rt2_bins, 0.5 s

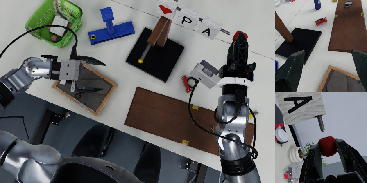R 413 -158 306, 97 24 0, 0 0 100, 24. L 259 125 138, 31 -87 -37, -95 -27 -16, 64. Camera 133 -37 833, 18 7 -98, 37 -93 0

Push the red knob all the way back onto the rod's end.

0 128 135 128 128 126 130 215 128 128 128 128 128 128 55
